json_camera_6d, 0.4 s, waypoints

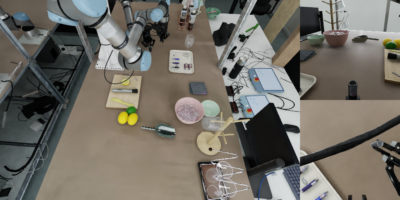R 103 -510 1342, -1 56 83, -72 -58 39, 18. L 3 -449 1386, 24 94 -23, -97 21 -15, 12. Camera 1011, 0 -57 -82
{"right": {"position": [0.103, -0.510, 1.342], "rotation": [-0.693, 0.595, -0.408, -0.721, -0.576, 0.386], "gripper": 0.018}, "left": {"position": [0.003, -0.449, 1.386], "rotation": [0.092, -0.254, -0.963, -0.966, 0.213, -0.148], "gripper": 0.012}}

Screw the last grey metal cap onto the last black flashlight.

{"right": {"position": [0.150, -0.509, 1.384], "rotation": [-0.935, 0.293, -0.200, -0.354, -0.775, 0.524], "gripper": 0.018}, "left": {"position": [0.003, -0.449, 1.386], "rotation": [0.091, -0.254, -0.963, -0.966, 0.212, -0.148], "gripper": 0.000}}
